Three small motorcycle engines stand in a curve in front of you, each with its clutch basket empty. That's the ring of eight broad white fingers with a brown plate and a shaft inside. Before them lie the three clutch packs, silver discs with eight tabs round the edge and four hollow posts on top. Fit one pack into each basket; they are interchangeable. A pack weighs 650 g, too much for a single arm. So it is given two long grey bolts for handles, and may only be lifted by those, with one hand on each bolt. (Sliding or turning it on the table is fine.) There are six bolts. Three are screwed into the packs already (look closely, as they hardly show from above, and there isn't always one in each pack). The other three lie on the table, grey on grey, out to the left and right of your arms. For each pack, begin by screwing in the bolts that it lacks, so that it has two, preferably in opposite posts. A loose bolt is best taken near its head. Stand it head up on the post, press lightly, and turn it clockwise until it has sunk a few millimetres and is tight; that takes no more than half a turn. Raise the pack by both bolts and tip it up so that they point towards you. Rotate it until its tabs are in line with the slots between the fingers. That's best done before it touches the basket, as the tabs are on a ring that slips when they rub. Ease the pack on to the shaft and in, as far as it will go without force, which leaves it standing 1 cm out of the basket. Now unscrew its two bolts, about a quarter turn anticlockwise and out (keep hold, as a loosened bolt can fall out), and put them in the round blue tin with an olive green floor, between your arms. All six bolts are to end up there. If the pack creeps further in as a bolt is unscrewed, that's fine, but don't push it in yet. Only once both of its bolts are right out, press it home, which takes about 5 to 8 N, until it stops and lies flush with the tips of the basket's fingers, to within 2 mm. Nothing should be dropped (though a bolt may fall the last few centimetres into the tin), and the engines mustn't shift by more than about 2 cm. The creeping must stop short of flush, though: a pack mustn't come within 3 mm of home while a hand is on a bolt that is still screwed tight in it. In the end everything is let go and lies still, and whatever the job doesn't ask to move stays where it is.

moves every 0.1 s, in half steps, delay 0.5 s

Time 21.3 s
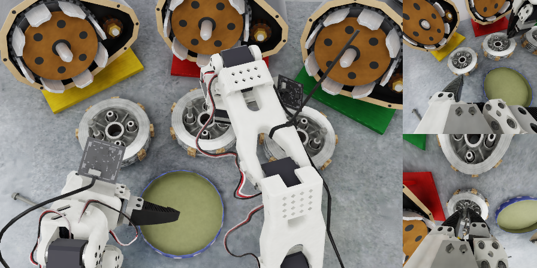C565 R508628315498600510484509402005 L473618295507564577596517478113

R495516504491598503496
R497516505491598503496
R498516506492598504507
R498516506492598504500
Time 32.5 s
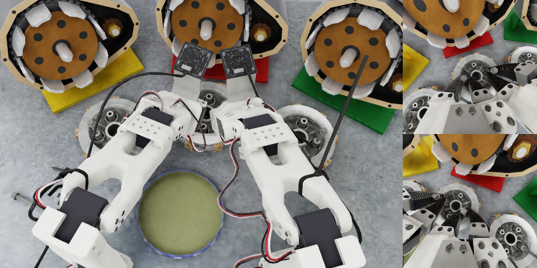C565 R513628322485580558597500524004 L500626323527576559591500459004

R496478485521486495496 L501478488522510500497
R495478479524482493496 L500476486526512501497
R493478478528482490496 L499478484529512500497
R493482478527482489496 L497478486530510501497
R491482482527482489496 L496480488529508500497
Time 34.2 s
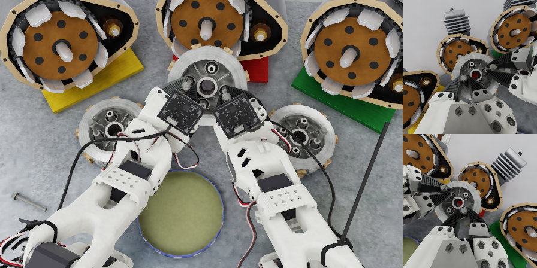C565 R512608321475524594585460534004 L500608320541517589583533455004

R494490513520500499496 L499482516523498491497
R494496513518500498496 L500486514522498493497
R494496513521500497496 L498488513524496493497
R495496511518500498496 L499488512522498493497
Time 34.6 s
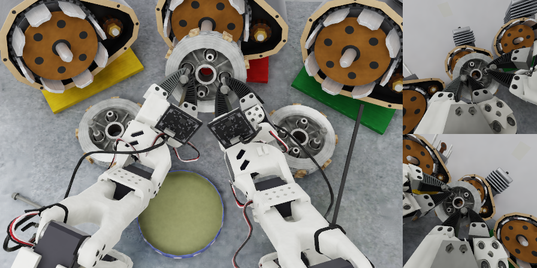C565 R511605324474505596584452525004 L499605323540497592585538464004

R496498509520500499496 L500490510523498491497
R496498509524502500496 L498494511526498491497
R495500507516500499496 L498496506518498495497
R496502502 L499496502508500498497
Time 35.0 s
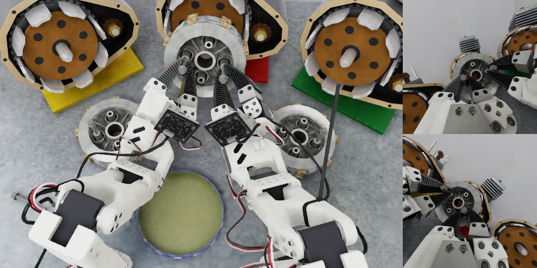C565 R511602327475491596584448517004 L498603326537481591588539472004

L502496501
R496502499
L500496500
L500496500
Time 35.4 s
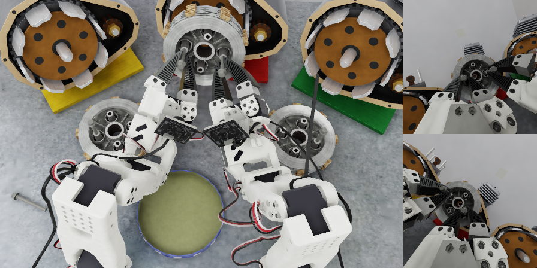C565 R510601329475477594585447509004 L498602328534467588590538479004

hold
hold
hold
hold
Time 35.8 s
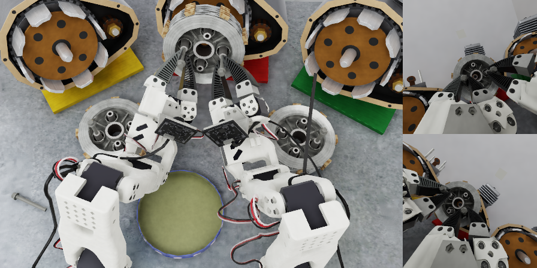C565 R510601329475477594584447509004 L498602328534467588590538479004

R500500500 L500498500499500497497
R502498501 L500498500501502496497
R500496500499500497496 L500500500503502492497
R499496502 L500502500504502491497
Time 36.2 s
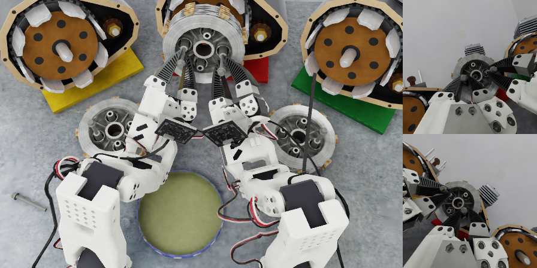C565 R510601329475477594584447509004 L498602328534466588590538479004

R499502504497500498496 L499502502503502492497
R499504504495500497496 L501502503503502492497
R500504507494500501496 L501504506502502494497
R502502508497500505496 L502506508498502496497
R502502511 L503504509
R502506511 L502506511
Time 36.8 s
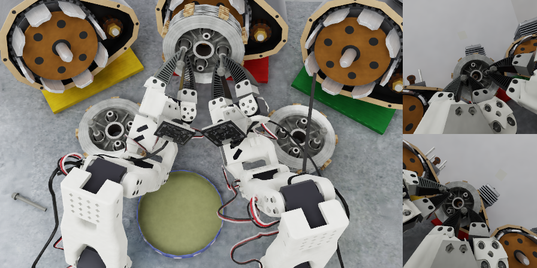C565 R510601329475478594583445509004 L498602328534463587591535479004

R502508511498500503496 L503506509
R502506511498500506496 L503506509497502498497
R504504512 L502504511
R502504511 L502506511
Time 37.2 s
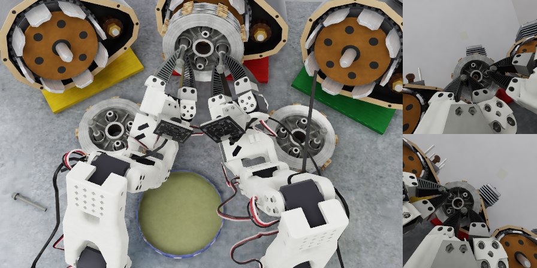C565 R510601331476478594583445508004 L498602330532461586592533480004

R502504511499500504496 L503506509
R503504509 L502506511497502498497
R503502507 L503504507
R502500504 L503504502
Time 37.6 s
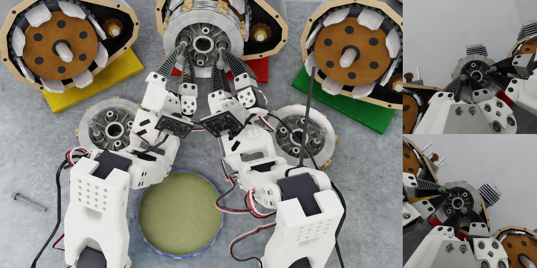C565 R510602332476478595583445508004 L498603331532461586593532480004

L502506501
L502504501
R503502502 L502504501
L503504502
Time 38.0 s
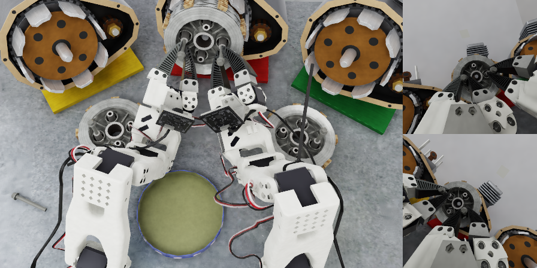C565 R510603334477477595584446507004 L498604333531460586593531480004

hold
hold
hold
R500500500
R501500503
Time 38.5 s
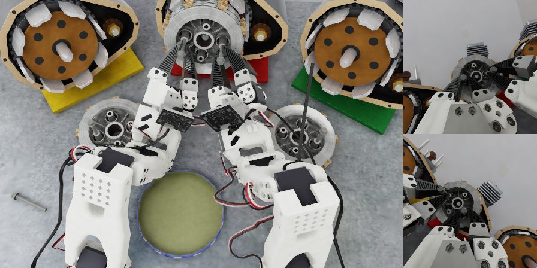C565 R510603334477478595584447508004 L498604334531461586593530480004

R501500506501500503496 L499500504
R501502506 L500502507
R500504507 L502504508
R499502509 L502504508500500500497
R499504509499500502496 L502504508
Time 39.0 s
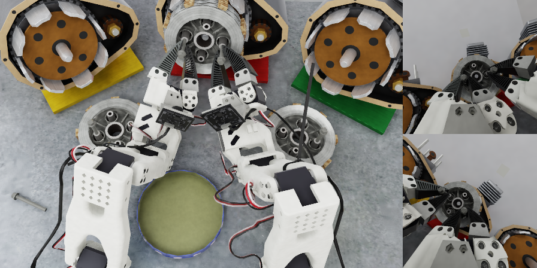C565 R511603335477478595585447508004 L498604334531461587593530480004

R500504507 L503504507498500499497
R499508504 L501508506
R498510503497500501496 L499510504496500499497
R497516501493500500496 L499514502493500503497
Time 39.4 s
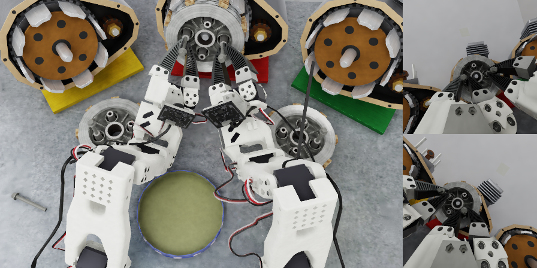C565 R511604336478478595585448507004 L499604335531461587593530480004

R498520499491500499496 L498518499491500503497
R499524497489500498496 L499524497489500505497
R499524497489500498496 L501522498491500503497
R499522497489500498496 L501520498491500503497
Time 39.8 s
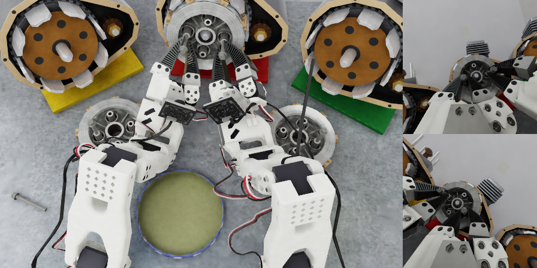C565 R511604337479478595586449507004 L499605336531461587594529480003

R499522497489500498496 L498520499491500503497
R497520498489500498496 L498522499491500503497
R497520498489500498496 L498520499491500503497
R499520497491500499496 L501520498491500503497
R499518497491500499496 L501518498492500504497
R498516499494500498496 L498516499493500503497
R500512500 L498512499
R500510500 L500510500
R498506499 L500508500
R500506500 L500506500
R500504500 L500504500
L501504498
hold
L497504501
hold
L500502500500500500518
L500500500500500500518
L500500500500500500514
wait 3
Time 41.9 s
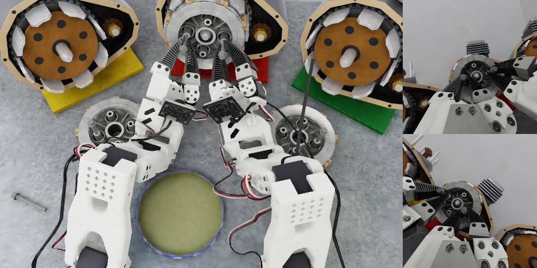C565 R511604337479478595586450507004 L499605336531461587594529480005

hold
L497496501
L497492501
L492492494498498503500
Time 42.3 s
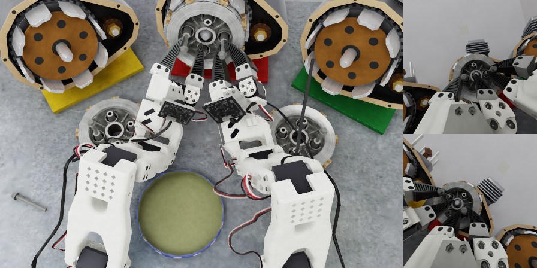C565 R511604337479478595586450507004 L499606336531462587593529480020

L491492489494496508500
R499494502497502491496 L487490479488498507500
R499490502494502484496 L485488473482500505500
R493494500482504463496 L485492487463502487500
R491496499473502448496 L485498507445504470500
R491492496475500437496 L481488514437498454500
R489490495480496430496 L474480514430490443500
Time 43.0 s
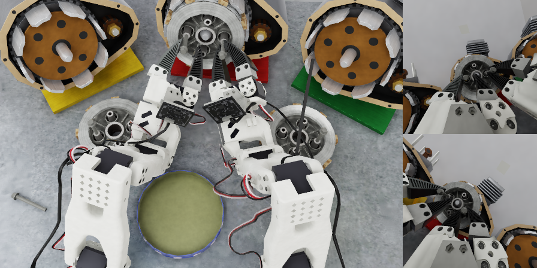C565 R511604338479479595586449508004 L498604334532468589593531478020

R491494496484492428496 L467478502431482438500
R491498496488488426496 L464474492434472438500
R492500494490484426496 L460472492432462439500
R490500493491480428496 L467472492432458444500
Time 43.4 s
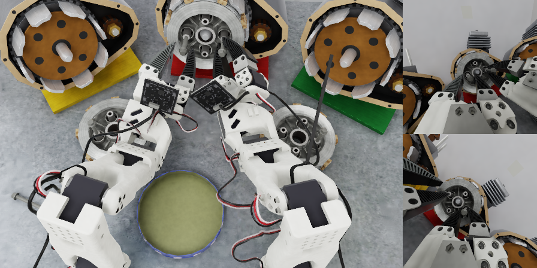C565 R510603338478501598565426516005 L495605333531499595595503469020

R492502494491478428496 L481476496465474469500
R492504494491474428496 L493482503497492491500
R492508494490472430496 L496496502
R492514494486468432496 L496496502
